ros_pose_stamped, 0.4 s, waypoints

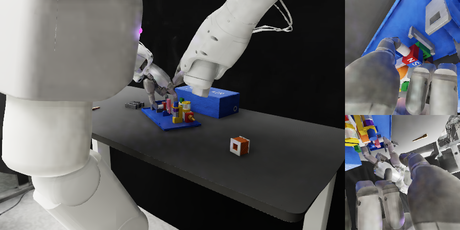R 308 -88 156, 10 65 -76, -92 -24 -32, 28, tips -42 -81 195, -39 -115 195, -19 -80 97, 0 -82 92, 20 -87 81. L 399 42 42, -5 -8 -100, 85 -53 0, 52, tips -49 71 199, -46 131 199, -17 78 100, 1 80 93, 21 82 84. Camera -416 -699 347, 73 62 -30, 65 -76 0
right_pose: {position: {x: 0.3076, y: -0.0878, z: 0.1557}, orientation: {x: -0.771, y: 0.532, z: 0.154, w: 0.313}}
right_gripper: {position: 0.0282}
right_thumb: {thumb_x: -0.0419, thumb_y: -0.0808, thumb_z: 0.1954}
right_index: {index_x: -0.0387, index_y: -0.1154, index_z: 0.1950}
right_middle: {middle_x: -0.0192, middle_y: -0.0798, middle_z: 0.0966}
right_ring: {ring_x: 0.0003, ring_y: -0.0820, ring_z: 0.0924}
right_little: {little_x: 0.0200, little_y: -0.0874, little_z: 0.0809}
left_pose: {position: {x: 0.3985, y: 0.0423, z: 0.0419}, orientation: {x: 0.875, y: 0.482, z: -0.039, w: 0.023}}
left_gripper: {position: 0.0517}
left_thumb: {thumb_x: -0.0485, thumb_y: 0.0708, thumb_z: 0.1990}
left_index: {index_x: -0.0464, index_y: 0.1313, index_z: 0.1995}
left_middle: {middle_x: -0.0166, middle_y: 0.0782, middle_z: 0.1003}
left_ring: {ring_x: 0.0012, ring_y: 0.0796, ring_z: 0.0930}
left_little: {little_x: 0.0208, little_y: 0.0824, little_z: 0.0841}

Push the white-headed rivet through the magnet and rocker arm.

right_gripper: {position: 0.0292}
right_thumb: {thumb_x: -0.0418, thumb_y: -0.0812, thumb_z: 0.1952}
right_index: {index_x: -0.0386, index_y: -0.1152, index_z: 0.1950}
right_middle: {middle_x: -0.0192, middle_y: -0.0799, middle_z: 0.0965}
right_little: {little_x: 0.0200, little_y: -0.0875, little_z: 0.0809}
left_pose: {position: {x: 0.3958, y: 0.0433, z: 0.0431}, orientation: {x: 0.871, y: 0.489, z: -0.039, w: 0.025}}
left_gripper: {position: 0.0539}
left_thumb: {thumb_x: -0.0484, thumb_y: 0.0710, thumb_z: 0.1990}
left_index: {index_x: -0.0463, index_y: 0.1311, index_z: 0.1995}
left_ring: {ring_x: 0.0012, ring_y: 0.0797, ring_z: 0.0929}
